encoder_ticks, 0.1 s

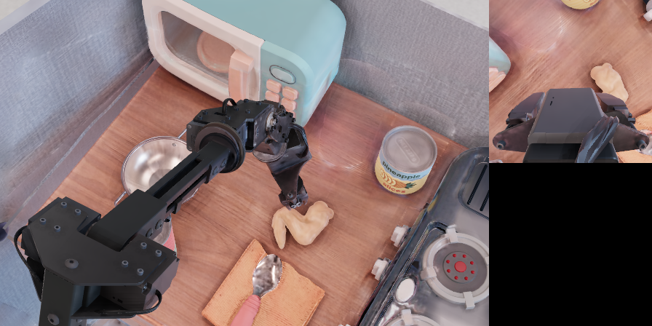R joints 5 30 1 -13 48 51, 416 8 47, 22 -17 -96, -62 -78 -1, 56. Camera 42 -180 841, 40 26 -88, 55 -83 0
2108,2387,2054,1905,2592,2629,56

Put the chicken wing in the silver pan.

2054,2374,2054,1969,2631,2576,56
